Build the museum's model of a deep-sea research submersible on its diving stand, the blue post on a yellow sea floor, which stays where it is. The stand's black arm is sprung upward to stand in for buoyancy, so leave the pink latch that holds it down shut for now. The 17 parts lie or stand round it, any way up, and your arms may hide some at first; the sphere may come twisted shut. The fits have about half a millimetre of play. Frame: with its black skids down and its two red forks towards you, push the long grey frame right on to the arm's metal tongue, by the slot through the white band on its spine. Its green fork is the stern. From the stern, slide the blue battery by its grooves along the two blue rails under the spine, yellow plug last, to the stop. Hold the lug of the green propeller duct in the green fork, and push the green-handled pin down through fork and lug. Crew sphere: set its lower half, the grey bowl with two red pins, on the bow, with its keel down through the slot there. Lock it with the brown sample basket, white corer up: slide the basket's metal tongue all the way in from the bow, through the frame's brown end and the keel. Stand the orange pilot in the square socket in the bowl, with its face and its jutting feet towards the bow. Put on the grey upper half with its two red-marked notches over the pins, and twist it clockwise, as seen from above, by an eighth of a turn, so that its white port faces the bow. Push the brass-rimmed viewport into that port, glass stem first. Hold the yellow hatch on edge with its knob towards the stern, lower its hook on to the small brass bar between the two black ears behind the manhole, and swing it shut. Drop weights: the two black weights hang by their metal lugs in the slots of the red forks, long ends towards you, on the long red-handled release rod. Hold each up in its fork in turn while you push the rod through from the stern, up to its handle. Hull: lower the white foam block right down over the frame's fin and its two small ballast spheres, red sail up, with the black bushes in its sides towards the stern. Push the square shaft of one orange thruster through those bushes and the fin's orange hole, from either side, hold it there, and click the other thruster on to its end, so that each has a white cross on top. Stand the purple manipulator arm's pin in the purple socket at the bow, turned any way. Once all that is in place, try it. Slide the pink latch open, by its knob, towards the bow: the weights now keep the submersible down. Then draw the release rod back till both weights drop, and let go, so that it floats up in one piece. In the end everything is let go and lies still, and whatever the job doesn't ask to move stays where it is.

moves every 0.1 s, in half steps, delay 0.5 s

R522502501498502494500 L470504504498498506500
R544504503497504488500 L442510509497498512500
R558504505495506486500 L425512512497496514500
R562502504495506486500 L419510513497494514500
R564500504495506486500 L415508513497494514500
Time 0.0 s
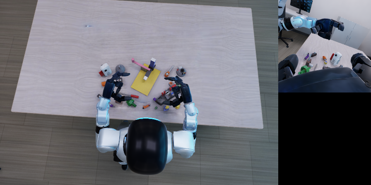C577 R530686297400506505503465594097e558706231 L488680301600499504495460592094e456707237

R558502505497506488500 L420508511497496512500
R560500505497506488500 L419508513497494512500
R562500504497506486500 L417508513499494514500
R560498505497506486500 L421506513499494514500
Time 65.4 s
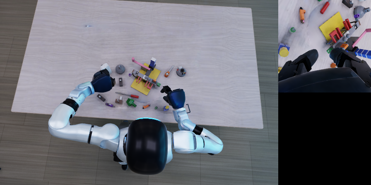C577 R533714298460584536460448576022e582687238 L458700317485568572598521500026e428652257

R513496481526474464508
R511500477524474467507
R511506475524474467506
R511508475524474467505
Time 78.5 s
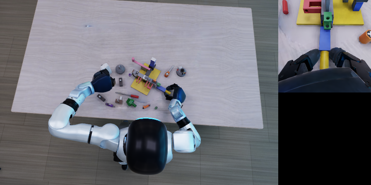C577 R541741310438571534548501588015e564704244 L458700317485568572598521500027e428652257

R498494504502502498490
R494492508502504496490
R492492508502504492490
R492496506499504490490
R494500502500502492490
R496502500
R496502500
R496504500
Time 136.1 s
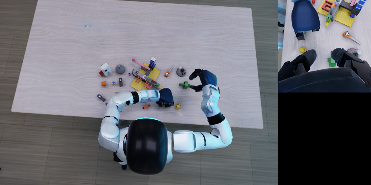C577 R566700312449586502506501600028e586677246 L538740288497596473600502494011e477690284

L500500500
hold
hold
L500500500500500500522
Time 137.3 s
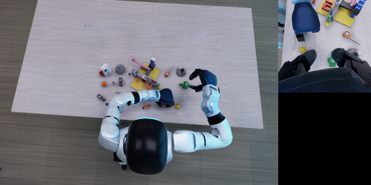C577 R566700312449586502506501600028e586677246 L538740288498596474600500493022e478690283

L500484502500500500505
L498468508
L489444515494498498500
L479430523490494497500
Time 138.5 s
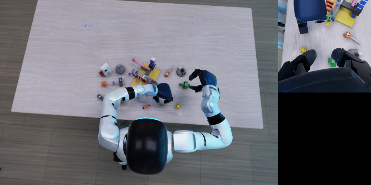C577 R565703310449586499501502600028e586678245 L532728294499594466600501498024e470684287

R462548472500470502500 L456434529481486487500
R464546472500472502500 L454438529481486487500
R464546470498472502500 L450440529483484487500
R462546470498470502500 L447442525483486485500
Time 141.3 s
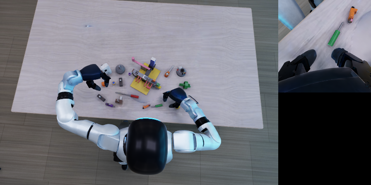C577 R541737292464587467434502575028e580690243 L456693303529587460589490544025e429664264

R496500496 L487504487508500508500
L489502489506500508500
L489502489506500506500
L487502489506500508500
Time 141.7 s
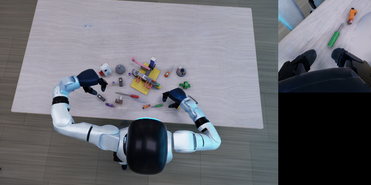C577 R540737291463587466434501575028e580690243 L453695299523591465591492541025e428661260

L489502491506500506500
L492500496504498504500
L494496500
L494494502
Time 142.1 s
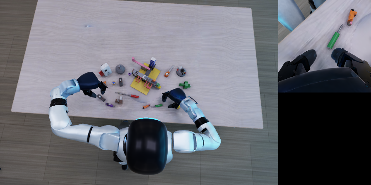C577 R540737291463587466433501575028e580690243 L452696296519593468592495539025e427659258

L494494502
L494494502
L494494502
L494494502
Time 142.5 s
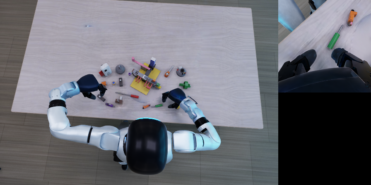C577 R540737291463586466434501575028e580690243 L451697294517594470592496538025e427657256

L494494502
L496496500
hold
hold
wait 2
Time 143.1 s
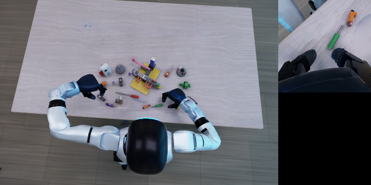C577 R540737291463586466434501575028e580690243 L451697294516594470592496538025e427657256

hold
hold
R500484500
R500470500
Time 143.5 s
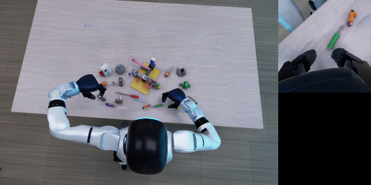C577 R540737291463586466434501575028e580690243 L451697294517594470592496539025e427657256

R492478496498512498500
R484494497498522498500
R476514495500532498500
R478522497502534494500
R486520499502526494500
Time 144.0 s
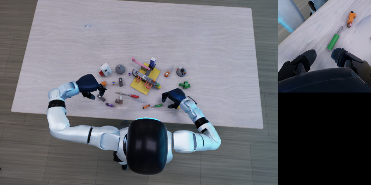C577 R539735290462586465433501574028e580691242 L451696294517594470592496539025e427656256

R490514501502526494496
R490514499504530496500
R490510499504524496500
R494506498504526496495
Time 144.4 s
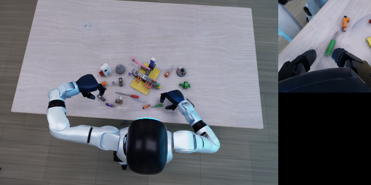C577 R535736289456585470447502584028e578692238 L451696294517594470592496539025e427656256

R494504498504530496495
R492506496502526498500
R494510500502518496500
R494514498502510496500
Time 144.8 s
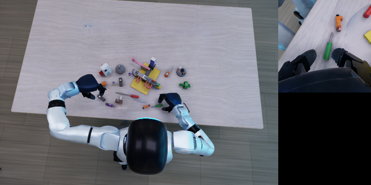C577 R533738288452585478462502592028e574697234 L451696294517594470592496539025e427656256

R492516494502508498500
R496512494
R496506496
R498504498
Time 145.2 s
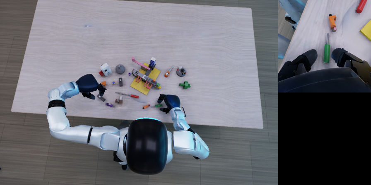C577 R531739288450586486476502597026e570699232 L451696294517594470592496539025e427656256

hold
hold
hold
hold
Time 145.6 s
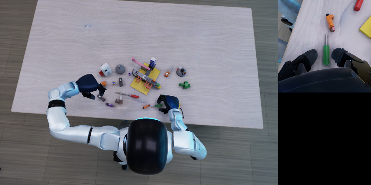C577 R530741288450586489480501598026e568701231 L451696294517594470592496539025e427656256

hold
hold
hold
hold
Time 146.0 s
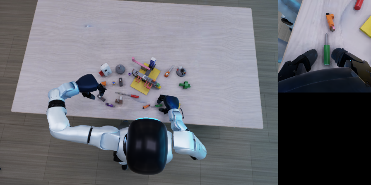C577 R530741288450586489480501598026e568701231 L451696294517594470592496539025e427656256

R494508498
R492514496500500498500
R490518497
R492512498
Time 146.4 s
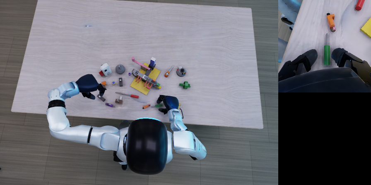C577 R530741288451586489480501598026e567701231 L451696294517594470592496539025e427656256

R494510498
R494510498
R492512500
R492512500
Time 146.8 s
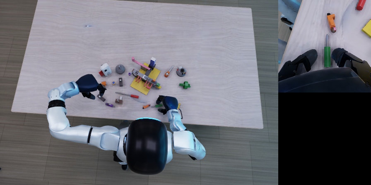C577 R529743287451586489480501598026e567701231 L451696294517594470592496539025e427656256

R492512498
R494508498
R496506498
R500506496
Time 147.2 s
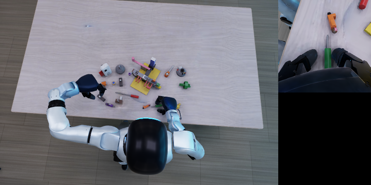C577 R528745287451587489480502598026e566702231 L451696294517594470592496539025e427656256

R500506496
R498506498
R498506498
R500506498
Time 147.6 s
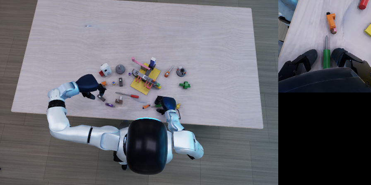C577 R528746288452587490480500598026e565702231 L451696294517594470592496539025e427656256

R500506498
R500506498498500500476
R500506496498500500476
R500506496498500500480
R498502496498500500491
R498502496498500500491
R498502496498500500491
R498502496
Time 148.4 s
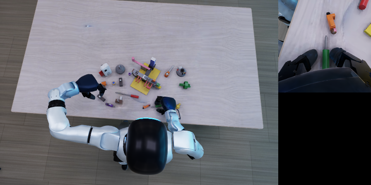C577 R527746287452587490480500598013e565703231 L451696294517594470592496539025e427656256

R498502496
R498502496
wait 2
R500484498
R500466498
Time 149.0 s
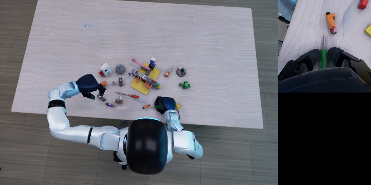C577 R527746288452587490480500598013e565703231 L451696294517594470592496539025e427656256

R498446504506494500491
R499438512514490497491
R495446514524482493491
R491454517531476490491
R489462519535472490491
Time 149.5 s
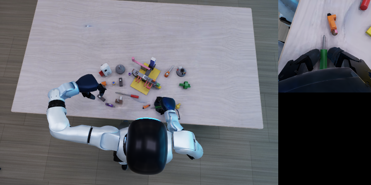C577 R526745286451586488480502598013e565702231 L451696294517594470592496539025e427656256

R485462521537470490491
R483462521537470490491
R483462519537470490491
R485464519537470490491
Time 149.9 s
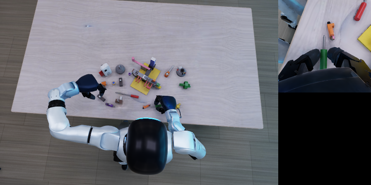C577 R526736288455589492471494596012e568701232 L451696294517594470592496539025e427656256

R485464519537468490491
R485464519537468490491
R487466519535470490491
R487466519535470490491
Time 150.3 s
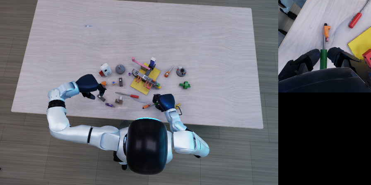C577 R524731291462592502454479586012e571699235 L451696294517594470592496539025e427656256

R487466519535470490491
R487466519537470490491
R489466519537470490491
R489466519535470490491
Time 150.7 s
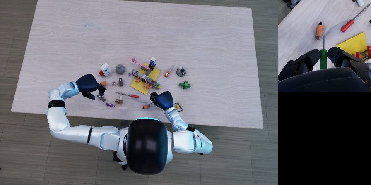C577 R521726293466593514438466571012e574697238 L451696294517594470592496539025e427656256

R489466519535470490491
R487466519535470490491
R489468519535472490491
R489468519535472490491
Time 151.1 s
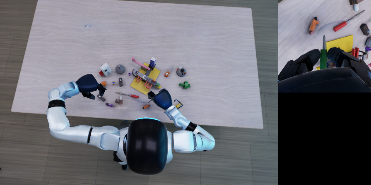C577 R519721296467591527425458551012e576695243 L451696294517594470592496539025e427656256

R491468519533472490491
R489466519533470490491
R491466521533470490491
R491466521535470490491
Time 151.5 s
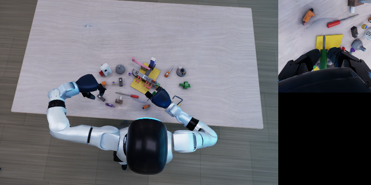C577 R516716299467586538415455527012e578692248 L451696294517594470592496539025e427656256

R491468521535472490491
R491466521535472490491
R491466521533472490491
R493464520533472488491
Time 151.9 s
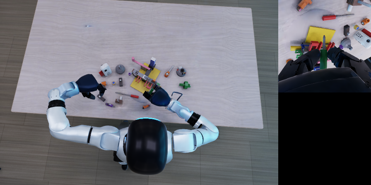C577 R513711301464580548410457503012e579690253 L451696294517594470592496539025e427656256

R493464522533474490491
R499474518524484493491
R503486512512492497491
R502488508
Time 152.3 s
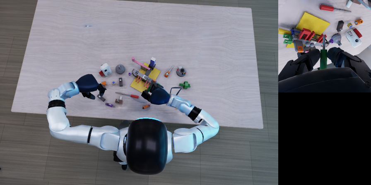C577 R511706304459571556409465478012e578687259 L451696294517594470592496539025e427656256

R503486510
R503484510
R503484510
R503484512
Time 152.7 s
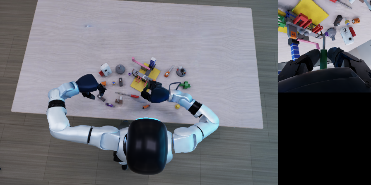C577 R510703305455566560411473463012e578685263 L451696294517594470592496539025e427656256

R503484512
R503486510
R503486510
R503484510
R503484510
R503484510
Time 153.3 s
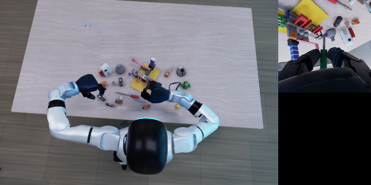C577 R510703305455566560411474463012e578685263 L451696294517594470592496539025e427656256

R503484510
R503484510
R503486510
R502490508
R502496504
R502498502
R502498502
R502498502
R502498502
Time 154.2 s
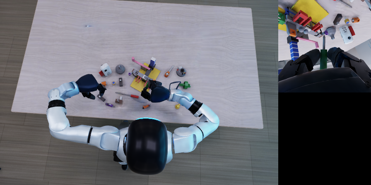C577 R510702306455565561411474462012e578685264 L451696294517594470592496539025e427656256

R502498502
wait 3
L525502511500496506500
L549504521499494512500
L572502532497494514500
L574500538495494512500
L568498536494494508500
L568494532494496506500
L570490532494496508500
L566490528494498508500
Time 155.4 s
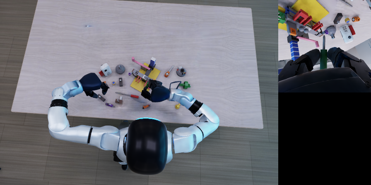C577 R510702306455565561411474462012e578685264 L457697298512595471591502542025e427656257

L564488526493498510500
L567488522493500510500
L565486520492500508500
L563482516493500510500
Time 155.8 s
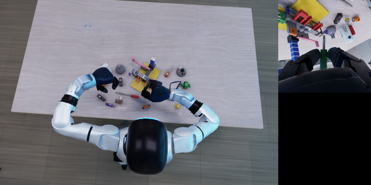C577 R510702306455565561411473462012e578685264 L469696304509594468590506544025e429661262

L567478514492500508500
L565480512494502508500
L565480510494502508500
L571476510494502508500
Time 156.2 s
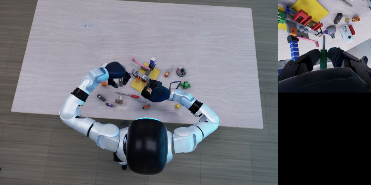C577 R510702306455565561411473462012e578685264 L482693309506593464590511543025e434666272

L567478510494502508500
L559480509494502508500
L549486509494502508500
L545486507496502506500e550498525
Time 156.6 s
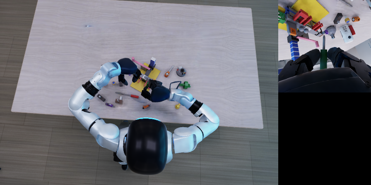C577 R510702306455565561411473462012e578685264 L494689310502591459590516540025e441667281

L538488506
L532486506500502504500
L522484507
L518494501
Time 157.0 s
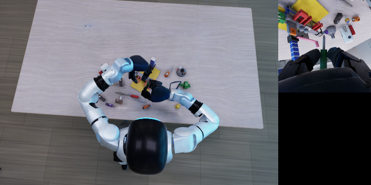C577 R510702306455565561411473462012e578685264 L505686311498589454590522538025e450666287

L516502497
L518504495
L520504493504504502500
L520504493504504502500
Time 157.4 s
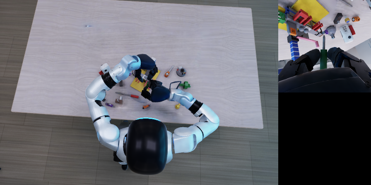C577 R510702306455565561411473462012e578685264 L510685312496587451590525536025e456666290

L520504493504504502500
L514500497504504502500
L510496499504504502500
L508496500506504502500
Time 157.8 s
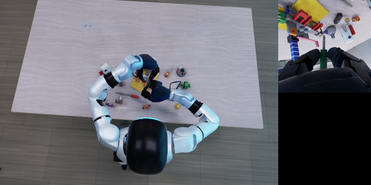C577 R510702306455565561411473462012e578685264 L512686312496587450589526537025e458666291

L506494500506504502500
L506494500506504500500
L508492500506504500500
L508492500506504500500
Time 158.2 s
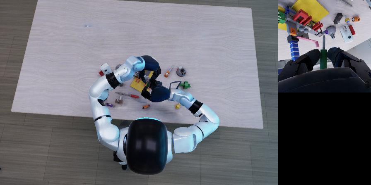C577 R510702306455565561411473462012e578685264 L513687311495586449589527536025e459666291

L506492500506504500500
L506492500506504500500
L508492500506504500500
L506494500506502500500
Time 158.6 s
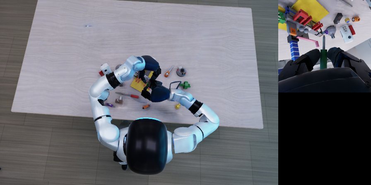C577 R510702306455565561411473462012e578685264 L513687311495586449589527536025e459666291

L506492500506502500500
L506492500506502500500
L506492500506502500500
L506492500506504500500
L506492500506504500500
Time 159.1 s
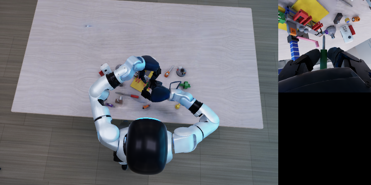C577 R510702306455565561411473462012e578685264 L513687311495586449590527536025e459666291

L506492502506504500500
L506492502506502500500
L506494502
L506492500506502500500
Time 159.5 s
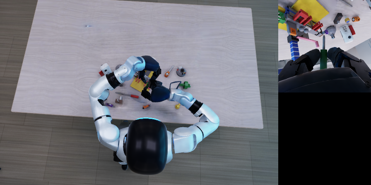C577 R510702306455565561411473462012e578685264 L513687311495586449589527536025e459666291

L506492500506502500500
L506492500506504500500
L506492500506504500500
L506492500506504500500
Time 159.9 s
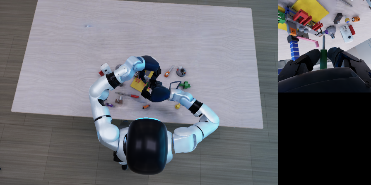C577 R510702306455565561411473462012e578685264 L513687311495586449590527536025e459666291

L506492502506502500500
L506492502506502500500
L508500496508504502500
L512506491510504501500
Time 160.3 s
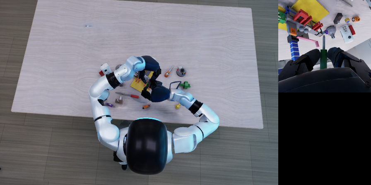C577 R510702306455565561411473462012e578685264 L513687311494586449590527535025e459666291

L512508491510504501500
L508508494508504502500
L506508494508504500500
L504508494506502500500
L504506494506502500500
